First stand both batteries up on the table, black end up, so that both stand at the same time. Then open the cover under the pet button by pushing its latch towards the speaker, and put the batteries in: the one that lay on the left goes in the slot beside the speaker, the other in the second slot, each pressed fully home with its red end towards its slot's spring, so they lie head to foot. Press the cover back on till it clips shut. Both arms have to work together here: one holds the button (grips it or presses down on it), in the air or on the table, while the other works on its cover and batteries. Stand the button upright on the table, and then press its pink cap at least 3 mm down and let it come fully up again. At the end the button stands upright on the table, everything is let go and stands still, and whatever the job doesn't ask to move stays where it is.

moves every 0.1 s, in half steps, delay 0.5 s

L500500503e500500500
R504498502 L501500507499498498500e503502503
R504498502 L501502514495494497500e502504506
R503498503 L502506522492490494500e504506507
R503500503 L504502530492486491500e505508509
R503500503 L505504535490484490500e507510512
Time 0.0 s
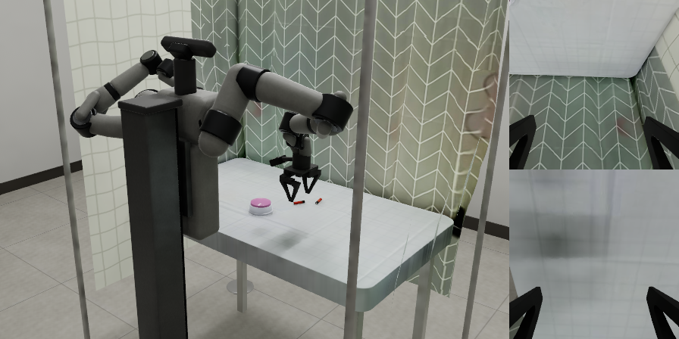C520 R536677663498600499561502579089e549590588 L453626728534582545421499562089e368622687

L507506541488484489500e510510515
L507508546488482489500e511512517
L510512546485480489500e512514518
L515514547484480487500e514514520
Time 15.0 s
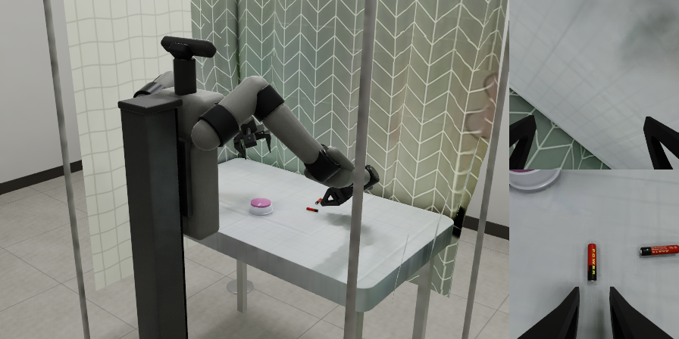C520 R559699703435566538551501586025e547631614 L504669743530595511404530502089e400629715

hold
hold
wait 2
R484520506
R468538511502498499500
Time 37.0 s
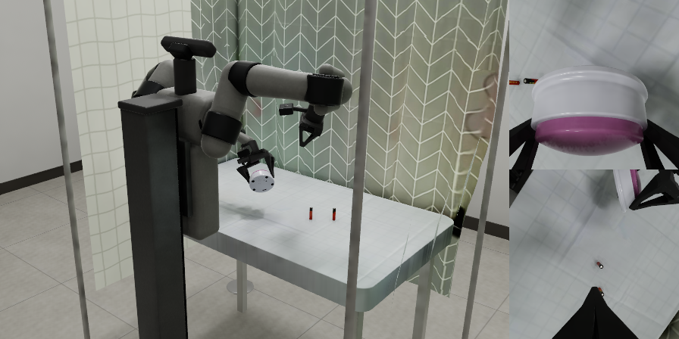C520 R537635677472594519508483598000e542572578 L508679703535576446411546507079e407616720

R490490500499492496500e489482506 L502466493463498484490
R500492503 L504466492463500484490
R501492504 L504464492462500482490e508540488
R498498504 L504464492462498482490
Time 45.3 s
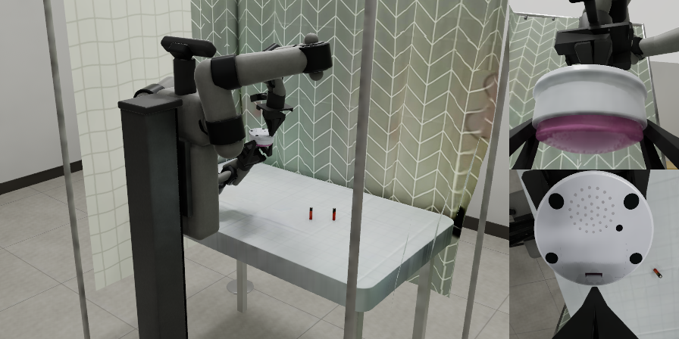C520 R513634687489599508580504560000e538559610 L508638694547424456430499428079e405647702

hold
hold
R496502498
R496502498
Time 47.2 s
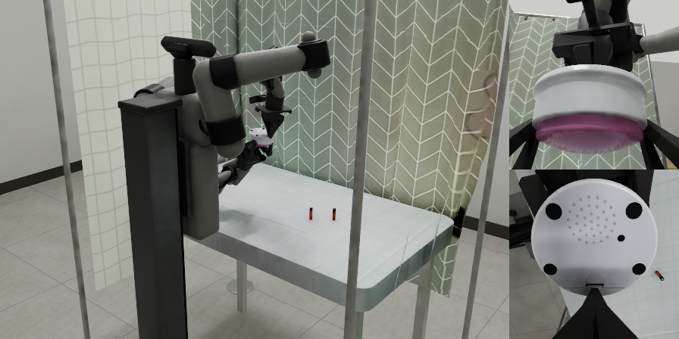C520 R512636688489599507581505559000e537558613 L508638694548424456431499428079e405647702

R486498509 L499500496
R486498509 L499500496
R488498507 L501500494
R488498507 L501498494
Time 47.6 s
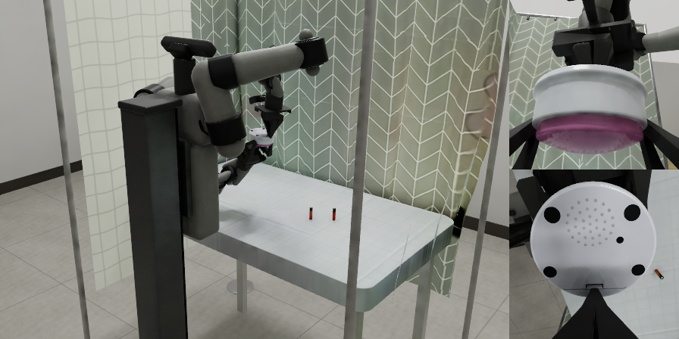C520 R512636689490599507581504558000e536557614 L508638695548424456431498428079e405647702

R488498507 L499500496
R488498507 L499500496
R488498507 L501500494
R488498507 L499498496
R488498507 L499500496
R488498507 L499500496
R488498507 L499500496
R488498507 L499498496
R488494507 L499500496
R489490506 L499500496
R491488505 L499500496
R494486505
R494484505
R495484504
R497486503
R498488501
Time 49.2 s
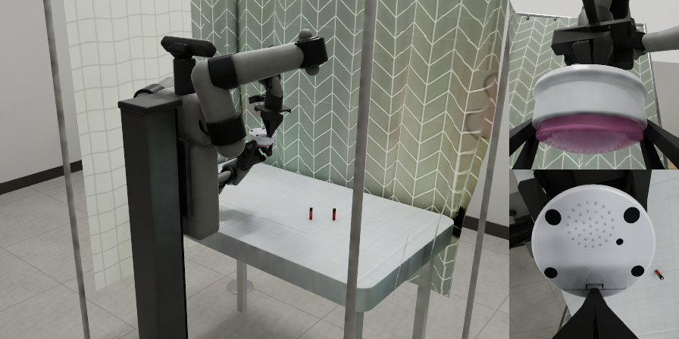C520 R512635689489599506581505558000e536557614 L508638694547424456431499428079e405647702

R500490500e491488489
R500492500e491490489
R502496499
R505500496
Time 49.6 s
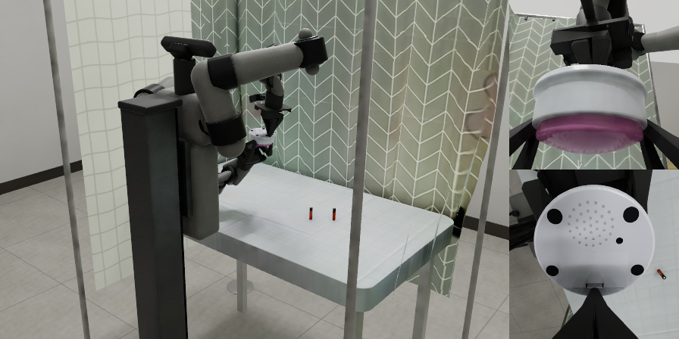C520 R512634688488599506581506558000e535556613 L508638694547424456430499428079e405648702

R506500492
R508502491
R507502489
R508500488
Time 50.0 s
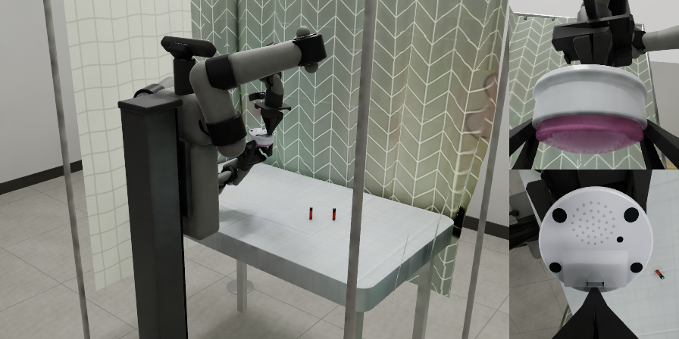C520 R512633688488599507581506559000e534555611 L508638694547424456430499428079e405648702

R507492489
R506486495
R498488504500498497540
R493492511500500497540
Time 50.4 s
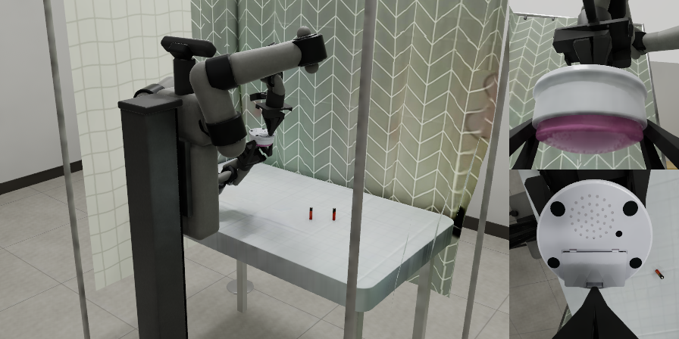C520 R513633687488599508581505559000e534555610 L508638694547424456430499428079e405648702

R491494515502500499540
R493494514502500499534
R496496511502500499520
R493496511502500499509
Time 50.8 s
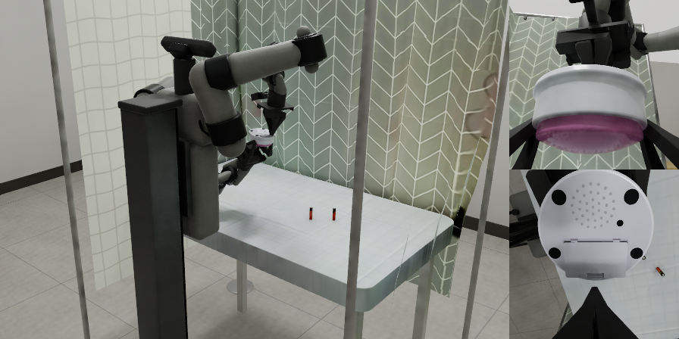C520 R514632686488599507581506559009e534554609 L508638694547424456430499428079e405648702

R495496509
R495496509
R498498507
R498498504
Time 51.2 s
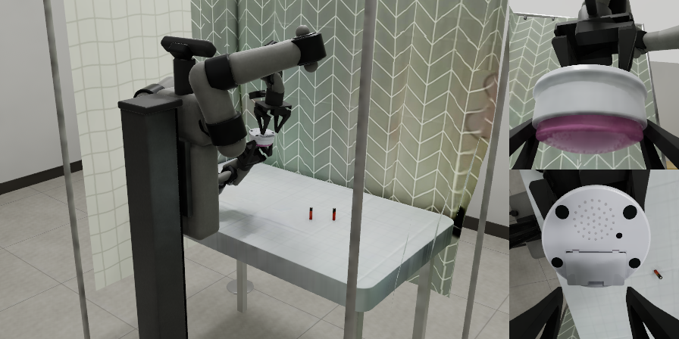C520 R512632688488599508580505560061e534554611 L508638694547424456430499428079e405648702

hold
R503498500
R503498500
R503496500
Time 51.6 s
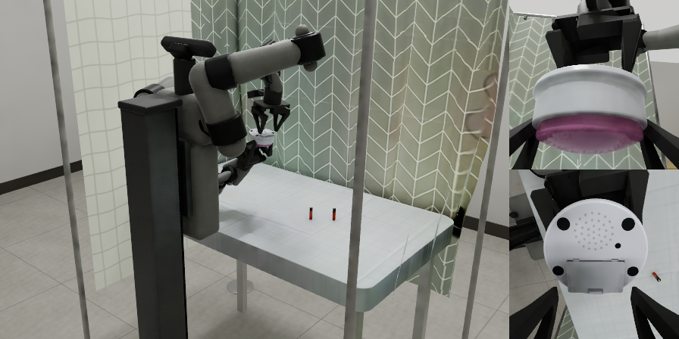C520 R511631690488599508580504560062e534554612 L508638694547424456430499428079e405648702

R501498502
hold
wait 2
R499512498
R495522497
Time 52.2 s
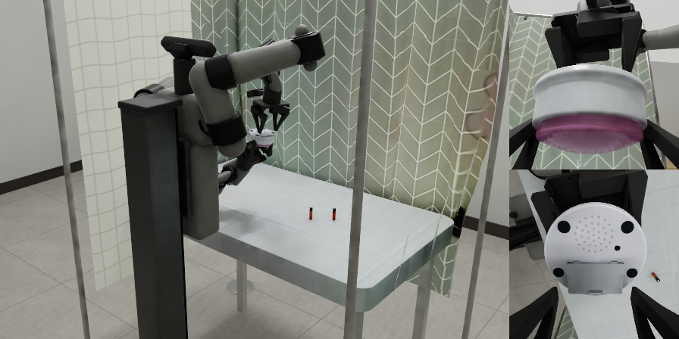C520 R511631690489599509580504560062e534554613 L508638694547424456430499428079e405648702

R493524498
R493522498
R494516499
R494512499
R496508498
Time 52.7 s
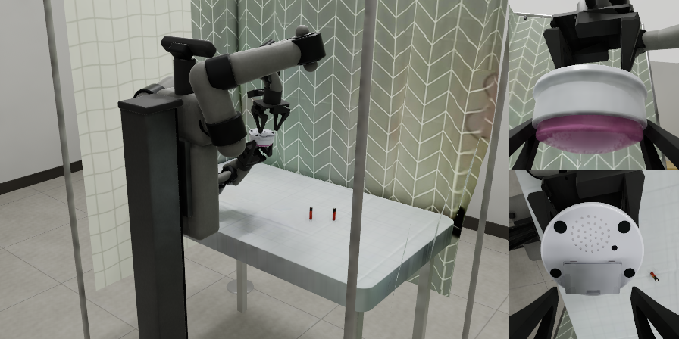C520 R511632690490599509581503559062e534555613 L508638694547424456430499428079e405648702

R493506498
R495506497500498503484
R496506498500498503484
R497506497498500501491
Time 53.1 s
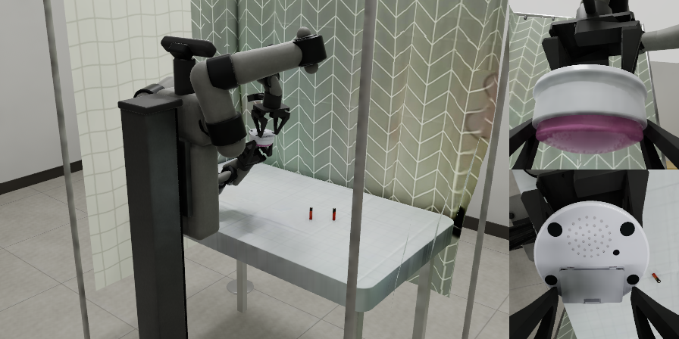C520 R511635690490599509581503559062e535556614 L508638694547424456430499428079e405648702

R497506497
R499504498
R497504497
R501500494500500500507
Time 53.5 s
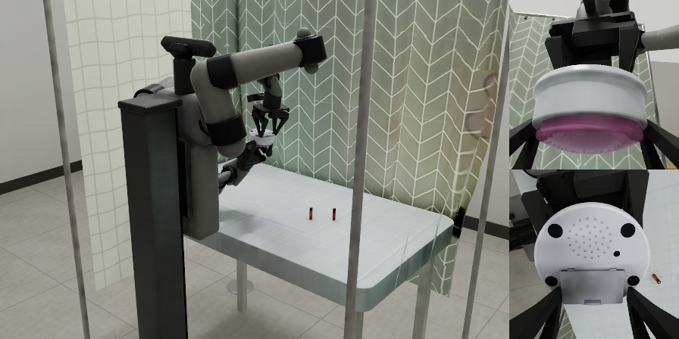C520 R511635690489599509581503559049e535556614 L508638694547424456431499428079e405648702

R502494493
R506492492
R508490488
R510482490
R511472494
R508476501
R505484503
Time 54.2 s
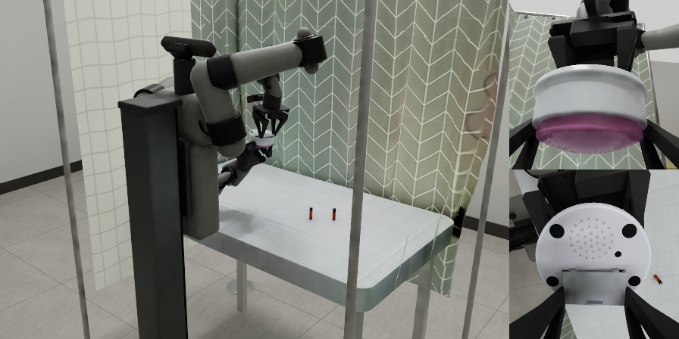C520 R510635689488599508580505559049e535556613 L508639693547424455430499428079e405648702

R503488503
R503488503
R504488505
R504488505
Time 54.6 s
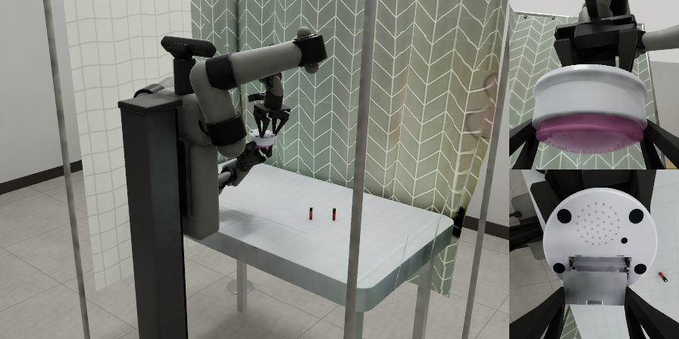C520 R511633687487599507581506559049e535555611 L508639693547424456430499428079e405648702

R503492503
R503496500
hold
hold
hold
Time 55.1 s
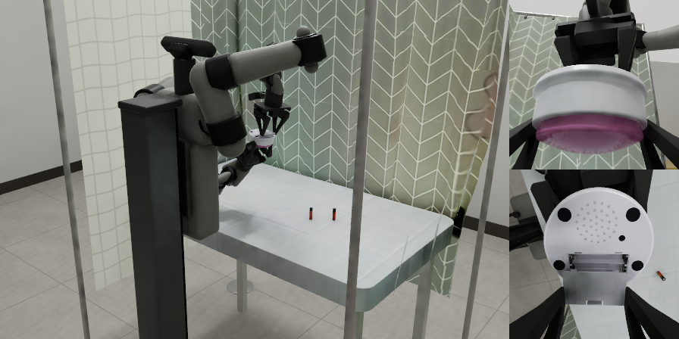C520 R511632687487599508580505559049e534555611 L508639693547424456430499428079e405648702

hold
hold
R517484489500482497500
R532466476499466496500
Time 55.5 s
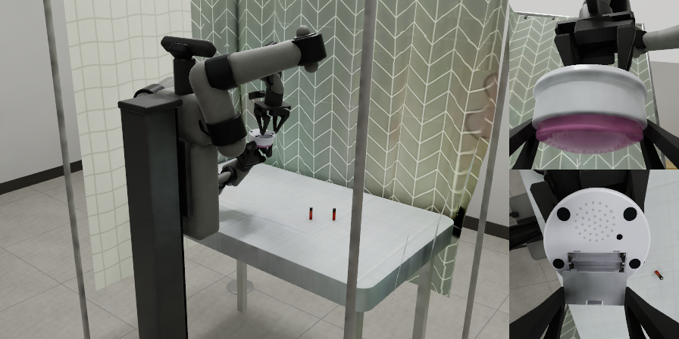C520 R512632687488599508580505559049e534554608 L508639693547424456430499428079e405648702

R550470466500468497500
R558484457500472497500
R557500450497476500500
R554518458499476498500
R550536464500474497500
R543550462497474500500
R534560469497476503500
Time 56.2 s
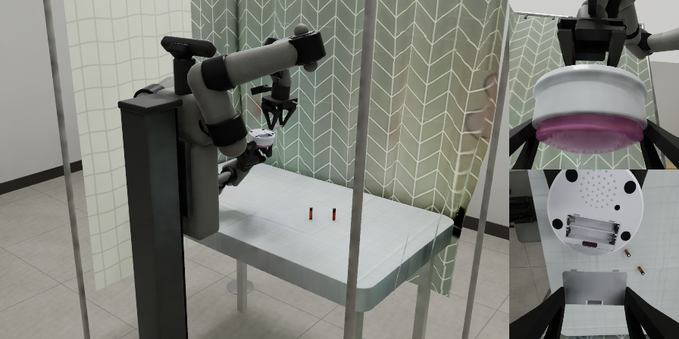C520 R521627682490599506565502576049e532553599 L508639693547424456430499428079e405648702

R528570477497476500500
R525576480497476500500
R520578483497476500500
R517578489499474498500
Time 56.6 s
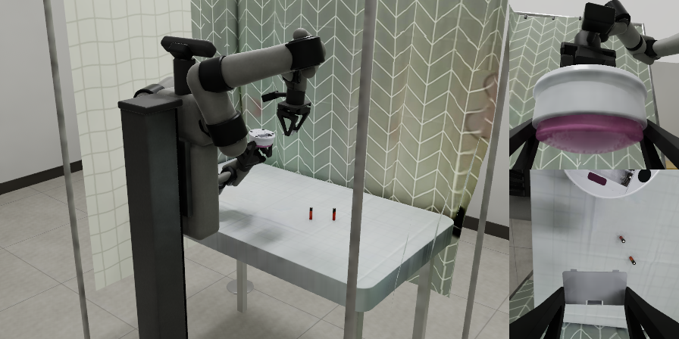C520 R531631675492600505549500587049e531555589 L508639693547424456430499428079e405648702

R512582490499474498500
R506582495498474501500e531536521
R502582496498474501500e532538526
R500584497497474500500
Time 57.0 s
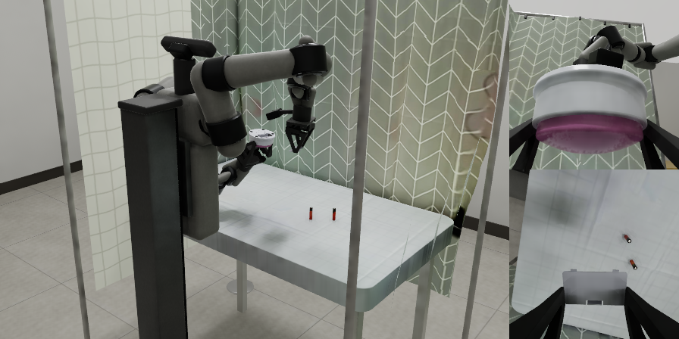C520 R536644672493600503532500595049e534559587 L508639693547424456430499428079e405648702

R499582498497472500500
R493586498497472500500
R493584498497474500500
R489584499496472501500
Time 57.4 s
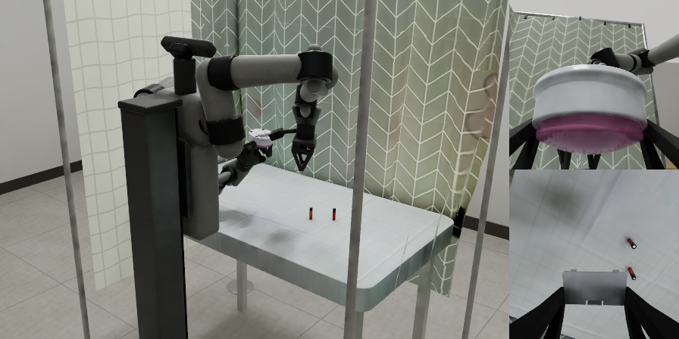C520 R539660671495600502512499599049e539565591 L508639693547424456430499428079e405648702

R490584500497472500500
R487584500497472500500
R486586499497470500500
R487584500497468500500
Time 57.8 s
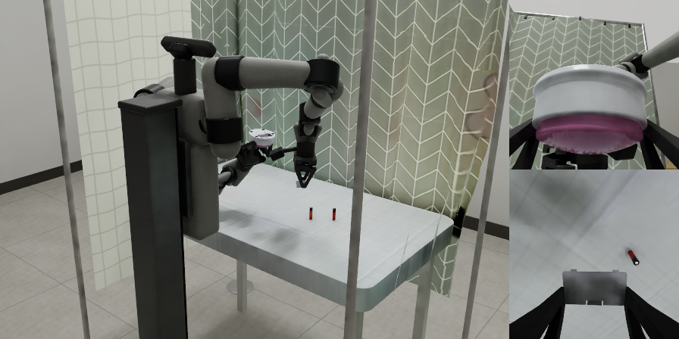C520 R539673671497600501496499600049e543571597 L508639693547424456430499428079e405648702

R485570497496474501500
R485568497497486503500
R489566499
R489560493
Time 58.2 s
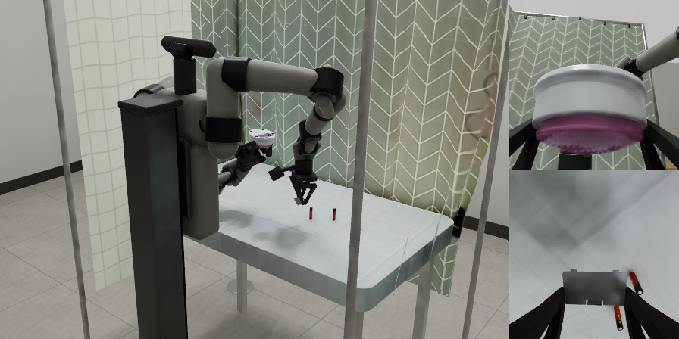C520 R539690673500600501474499596049e546579606 L508639693547424456430499428079e405648702

R489540493
R493526495
R498520494
R498518494
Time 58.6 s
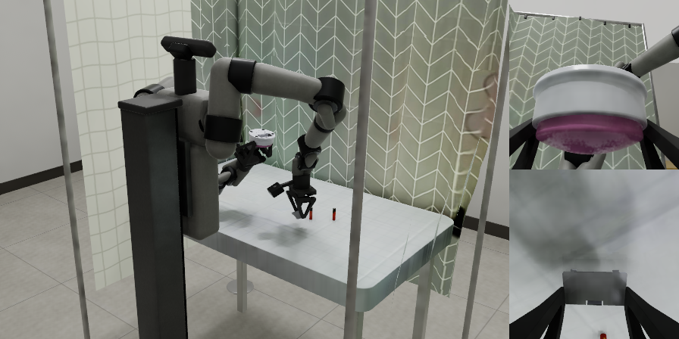C520 R538700674500600500465500594049e548585611 L508639693547424456430499428079e405648702

R498514494
R498512494
R498510494498500501516
R498508494498500501516
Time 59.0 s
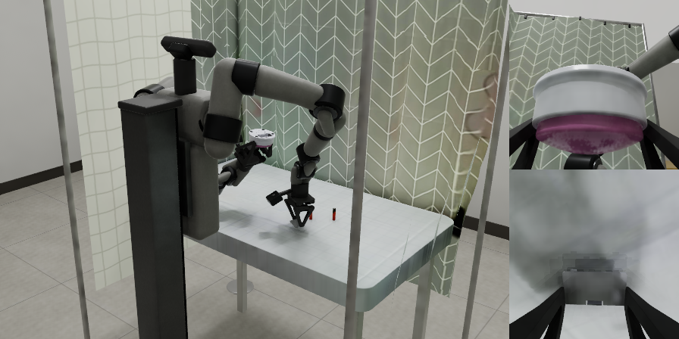C520 R537705674500600500465500594049e548589613 L508639693547424456430499428079e405648702

R496508495498500501511
R496506495
R497504497
hold
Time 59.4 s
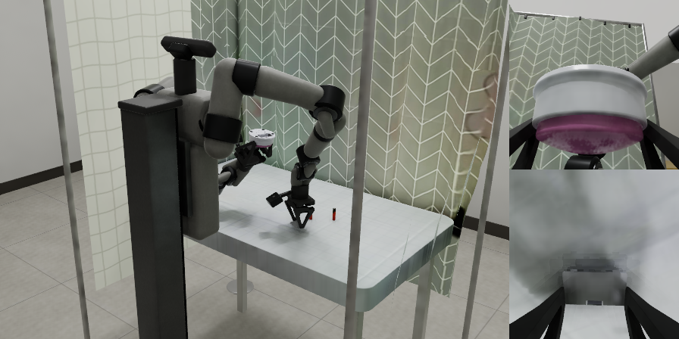C520 R537706673500600500465500594054e548590614 L508639693547424456430499428079e405648702

Re502506493
R499490498e501498489
R500476500
R503458500
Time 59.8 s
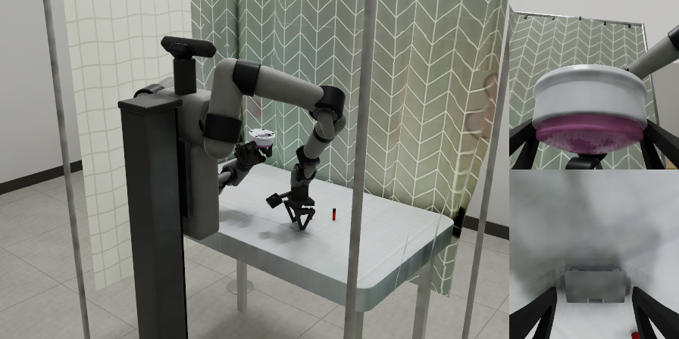C520 R537706673499600499465500594064e549591614 L508639693547424456430499428079e405648702

R505448503
R501464502
R501484502
R498494501
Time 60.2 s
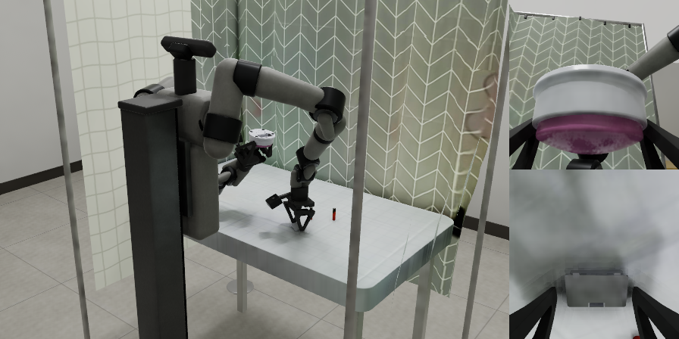C520 R536706673499600499465501594064e549590613 L508639693547424456430499428079e405648702

R497494500
R498494501
R497496500
R498496501
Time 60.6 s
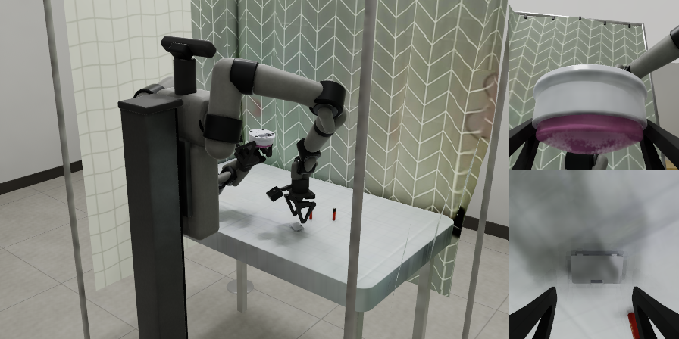C520 R537700673500600500465500593064e548587611 L508639693547424456430499428079e405648702

hold
hold
hold
hold
R507492502508490491465
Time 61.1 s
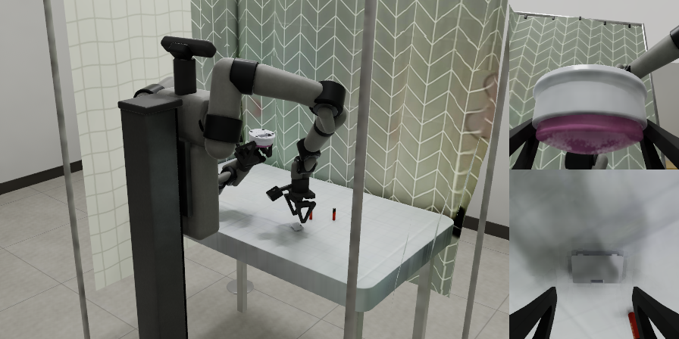C520 R537700673500600499465501594064e548586611 L508639693547424456430499428079e405648702

R514484504516482482465
R529480507521478475478
R543480508521478475500
R549480509521478475500
R547482510521478475500
R545486510521478475500
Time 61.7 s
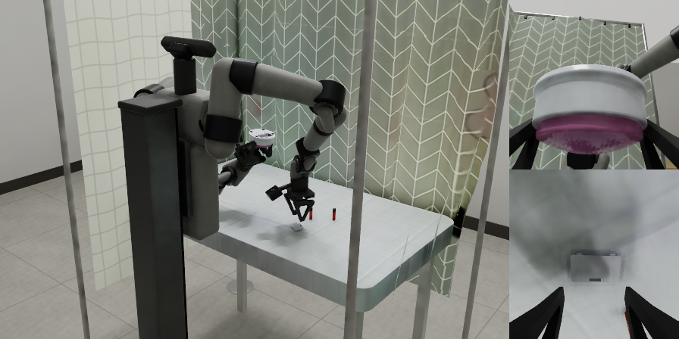C520 R537698673504600504459498591031e548585609 L508639693547424456430499428079e405648702

R543486511521476475500
R545488510521476475500
R546490512522476477500
R546494512521478478500
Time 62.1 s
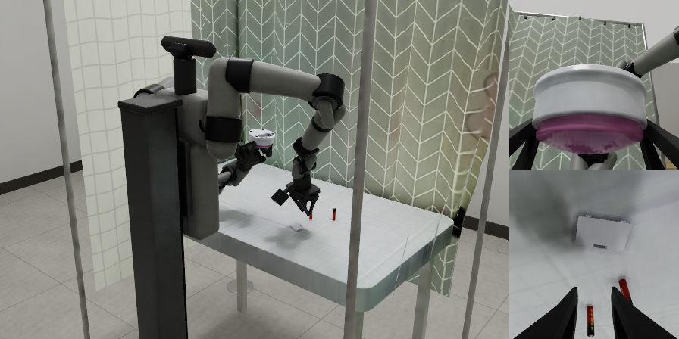C520 R546694675520595522443494582028e547581606 L508639693547424456430499428079e405648702

R548496507516482479500
R532500505511486485500
R524506504510488487500e505520488
R518510503510488487500e507526486
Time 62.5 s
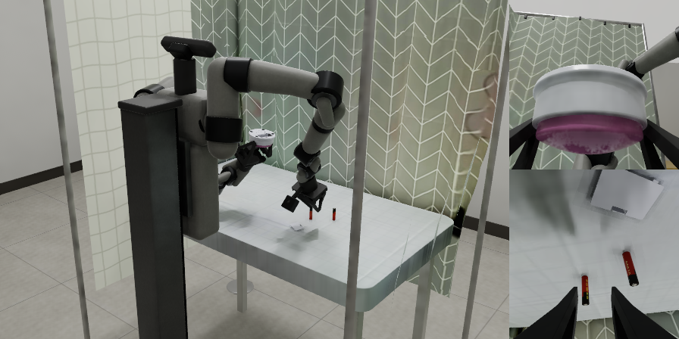C520 R552692678528588538430492571028e546580605 L508639693547424456430499428079e405648702

R518510500510490490500
R518508500508492491500
R515504503506492492500
R507510502508490491500
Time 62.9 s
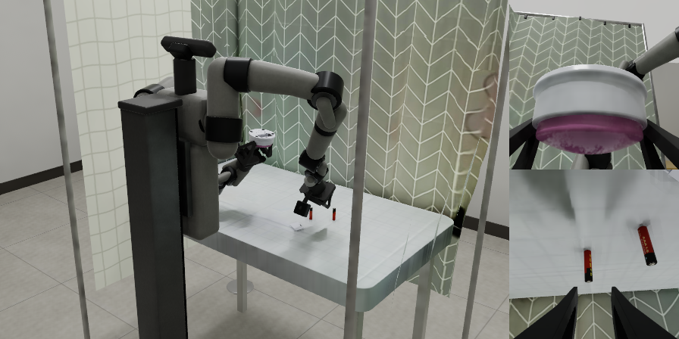C520 R559691680534579550421495561028e546581603 L508639693547424456430499428079e405648702

R504512502510486487500
R502516499510484487500
R498514501508486491500e506526492
R498510501503492495500e505520491
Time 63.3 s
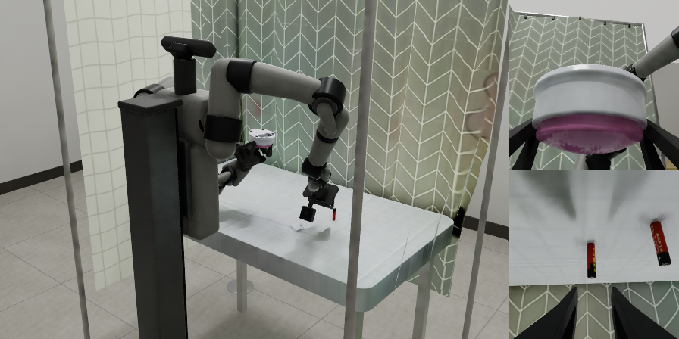C520 R563692681537574557418497557028e547584603 L508639693547424456430499428079e405648702

R500506497
R501504494
R499504496
R499504498
